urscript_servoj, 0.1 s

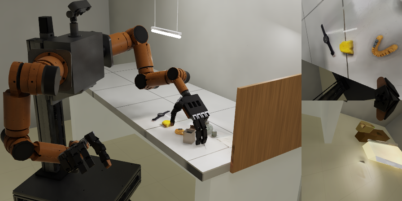R joints 85 -99 55 69 -104 -126 -44, 335 -547 119, 77 0 -64, 1 100 0, 150, tips -94 -46 167, -184 -207 115, -160 -231 111, -37 -90 42, -19 -109 35. L joints -118 -106 -107 85 -7 -59 -154, 506 84 57, -55 6 -83, 83 12 -54, 150, tips -95 47 166, -181 205 117, -158 228 106, -37 91 43, -18 109 35. Camera 949 -1612 854, -33 88 -34, 94 35 0
servoj([1.4859, -1.7235, 0.9658, 1.2086, -1.8156, -2.1968, -0.7674]) # right
rq_move(0) # right
set_thumb([-0.094, -0.046, 0.167]) # right
set_index([-0.184, -0.207, 0.115]) # right
set_middle([-0.160, -0.231, 0.111]) # right
set_ring([-0.037, -0.090, 0.042]) # right
set_little([-0.019, -0.109, 0.035]) # right
servoj([-2.0551, -1.8420, -1.8606, 1.4835, -0.1307, -1.0325, -2.6933]) # left
rq_move(1) # left
set_thumb([-0.095, 0.047, 0.166]) # left
set_index([-0.181, 0.205, 0.117]) # left
set_middle([-0.158, 0.228, 0.106]) # left
set_ring([-0.037, 0.091, 0.043]) # left
set_little([-0.018, 0.109, 0.035]) # left

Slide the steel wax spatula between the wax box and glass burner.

set_index([-0.184, -0.207, 0.116]) # right
set_middle([-0.160, -0.230, 0.112]) # right
set_ring([-0.038, -0.091, 0.042]) # right
set_little([-0.019, -0.109, 0.034]) # right
servoj([-2.0822, -1.8524, -1.8642, 1.5105, -0.1073, -1.0780, -2.7069]) # left
rq_move(2) # left
set_thumb([-0.095, 0.048, 0.166]) # left
set_index([-0.181, 0.206, 0.117]) # left
set_middle([-0.158, 0.228, 0.108]) # left
